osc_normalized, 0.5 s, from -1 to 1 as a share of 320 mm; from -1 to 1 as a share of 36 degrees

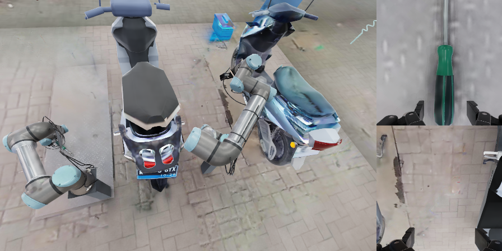R 371 -553 940, 49 -2 -87, 3 100 -1, 88. L 588 920 40, 0 0 -100, -67 74 0, 65. Camera -338 14 1728, 45 -23 -86, -25 -96 13

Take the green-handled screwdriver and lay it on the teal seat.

[0.000, 0.000, 0.000, 0.000, 0.000, 0.000, -1.00, 0.011, 0.009, 0.005, -0.013, 0.002, -0.014, -0.51]
